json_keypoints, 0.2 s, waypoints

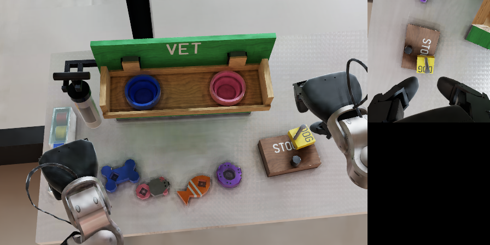R 342 -203 151, 8 -2 -100, 94 34 7, 26, tips -12 66 128, -12 100 126, -47 42 59. L 278 205 114, 4 4 -100, 99 16 5, 26, tips 7 66 124, 7 99 130, 45 42 55. Camera 51 56 776, 43 -4 -90, -10 -100 0
{"right": {"points": [331.6, -200.5, 270.2, 320.3, -211.0, 149.1, 363.1, -195.7, 152.3], "thumb": [-11.6, 66.2, 127.9], "index": [-12.2, 99.9, 125.5], "middle": [-47.5, 42.1, 59.2]}, "left": {"points": [273.0, 200.4, 233.9, 300.7, 209.1, 115.2, 255.6, 201.7, 113.0], "thumb": [6.7, 66.4, 124.3], "index": [7.4, 99.3, 130.5], "middle": [45.1, 41.8, 55.5]}}

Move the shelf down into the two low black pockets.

{"right": {"points": [315.3, -176.5, 310.1, 323.0, -200.7, 189.7, 367.8, -171.9, 198.9], "index": [-12.2, 100.1, 125.6], "middle": [-47.5, 42.1, 59.1]}, "left": {"points": [265.4, 174.9, 264.3, 309.0, 188.3, 150.2, 256.2, 192.9, 143.1], "thumb": [6.6, 66.8, 124.2]}}
